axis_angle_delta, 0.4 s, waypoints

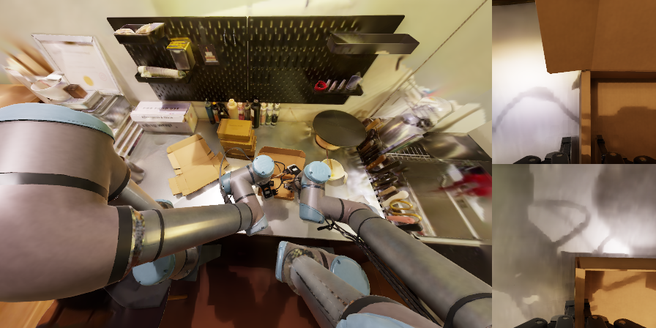R 337 -221 34, 15 -2 -99, 9 100 -1, 9. L 350 -41 32, 14 -1 -99, -9 -100 0, 25. Camera 76 1 748, 49 5 -87, 7 -100 -2

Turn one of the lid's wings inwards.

right position: 0.0 0.0 0.0; rotation: 0.15 0.96 -0.23 0.1; gripper: 0.0
left position: 0.9 0.6 3.8; rotation: -0.92 0.37 -0.12 4.3; gripper: 0.0
